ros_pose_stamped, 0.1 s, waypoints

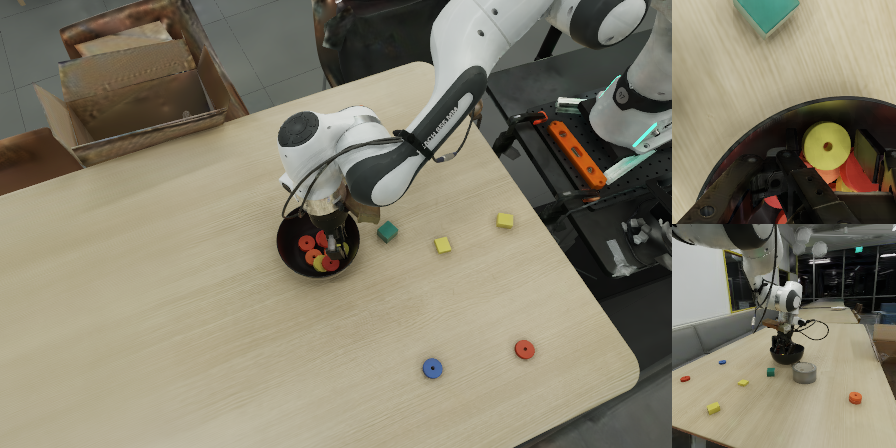R 712 101 34, -16 18 -97, 29 95 13, 44. Camera 838 505 958, -12 -44 -89, -96 29 -1
pose: {position: {x: 0.7121, y: 0.1015, z: 0.0339}, orientation: {x: -0.138, y: -0.983, z: -0.078, w: 0.094}}
gripper: {position: 0.0436}

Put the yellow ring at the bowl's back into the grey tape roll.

pose: {position: {x: 0.7130, y: 0.1022, z: 0.0340}, orientation: {x: -0.139, y: -0.983, z: -0.074, w: 0.093}}
gripper: {position: 0.0435}
